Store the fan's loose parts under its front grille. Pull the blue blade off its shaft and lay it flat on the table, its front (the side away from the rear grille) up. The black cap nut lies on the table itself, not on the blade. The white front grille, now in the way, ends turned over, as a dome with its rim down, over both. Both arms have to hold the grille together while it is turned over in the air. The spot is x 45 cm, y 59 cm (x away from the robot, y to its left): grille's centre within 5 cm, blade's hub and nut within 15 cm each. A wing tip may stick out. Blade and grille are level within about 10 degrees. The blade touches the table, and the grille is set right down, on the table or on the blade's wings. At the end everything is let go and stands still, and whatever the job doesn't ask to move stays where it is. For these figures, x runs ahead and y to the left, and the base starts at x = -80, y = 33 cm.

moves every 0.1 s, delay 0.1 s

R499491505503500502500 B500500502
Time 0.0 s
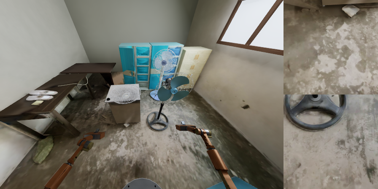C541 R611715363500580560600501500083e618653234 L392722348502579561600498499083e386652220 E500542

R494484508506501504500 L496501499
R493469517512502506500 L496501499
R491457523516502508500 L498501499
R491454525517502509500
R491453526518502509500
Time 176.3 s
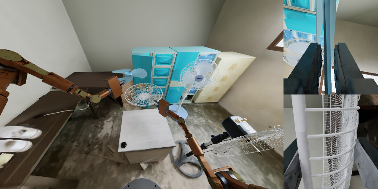C541 R533648394441514579510599490030e598651255 L464591399558500582484402511007e365530330 E500542

L475525484500499499494
L466529480501498499494e467535494
L460532476501498500494e461539489
L459535474501497499494
L461534473501497499494
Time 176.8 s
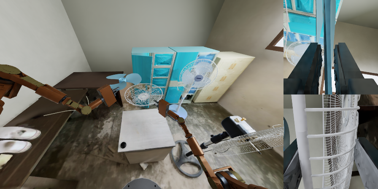C541 R532648394441514579510599490030e598651255 L446606387555497584483402508007e351544326 E500542

L463534471
L463533470500498499494e467535480
L464531467500497499494e465539475
L464530465500497500494
L466530463500497500494
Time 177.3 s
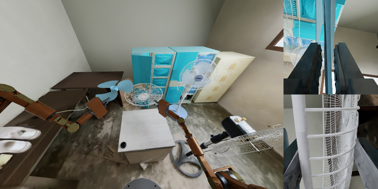C541 R532648394441514579510599490030e598651255 L428620370552495585481402505007e334562314 E500542

L466529460500497499494
L470528457499497500494
L473527455499497500494
L477528452499497500494
L481528451499497500494
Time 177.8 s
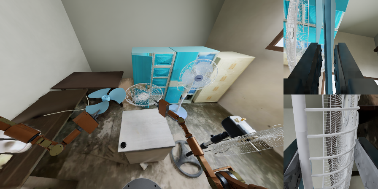C541 R532648394441514579510599490030e598651255 L413634347547494588481402504007e321581295 E500542

L489529452499497500494
L498531451499498501494
L509532454498498500494e509543479
L517533457498498500494e513547476
L526534461497498500494
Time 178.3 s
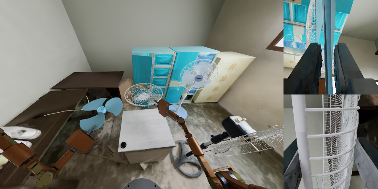C541 R532648394441514579510599490030e598651255 L415650322543496590481402504007e325600285 E500542

L534532467
L541529474
L545527478499499500494e535544484
L550523483e537541482
L551521485498500500494
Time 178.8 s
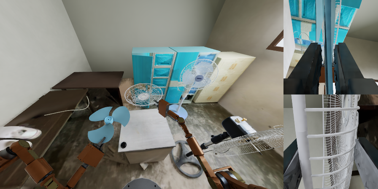C541 R532648394441514579510599490030e598651255 L437665309541498591481402506007e344624279 E500542

L553519489
L555516493499499500494
L556513496
L556511497e546523488
L557509499e546520487
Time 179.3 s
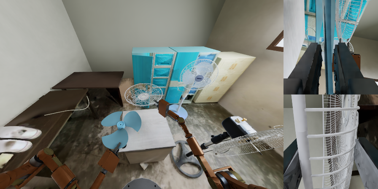C541 R532648394441514579510599490030e598651255 L466673306540499591482402507007e369638274 E500542

L556508499
L556507500
L557507501500499500494
L556506502
L556505501
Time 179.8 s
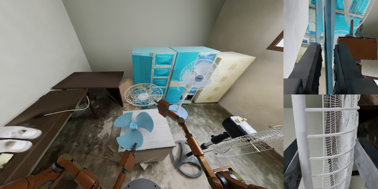C541 R532648394441514579510599490030e598651255 L496679307539500592483402507007e394645270 E500542

L546503502
L538500501e532501488
L525500501e520501490
L515500500
L507499500
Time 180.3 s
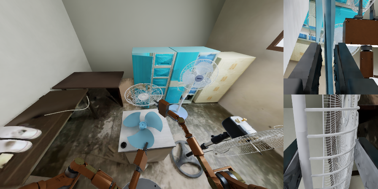C541 R532648394441514579510599490030e598651255 L513679308539500592482402507007e411646266 E500542

hold
hold
hold
L503504502
L507509506
L511515511499499500494
